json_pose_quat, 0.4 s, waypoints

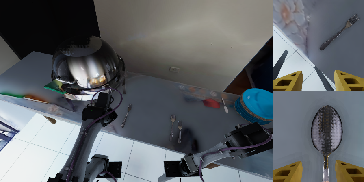R 136 -586 24, 30 -5 -95, -28 -96 -4, 36. L 225 193 190, 40 -6 -91, 53 -80 29, 36. Camera -115 68 850, 63 -3 -77, -2 -100 3
{"right": {"position": [0.136, -0.586, 0.024], "rotation": [0.001, 0.977, -0.144, 0.154], "gripper": 0.036}, "left": {"position": [0.225, 0.193, 0.190], "rotation": [0.092, 0.930, 0.304, 0.187], "gripper": 0.036}}

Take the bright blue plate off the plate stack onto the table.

{"right": {"position": [0.143, -0.586, 0.057], "rotation": [0.020, 0.976, -0.134, 0.167]}, "left": {"position": [0.225, 0.194, 0.190], "rotation": [0.090, 0.929, 0.306, 0.189]}}
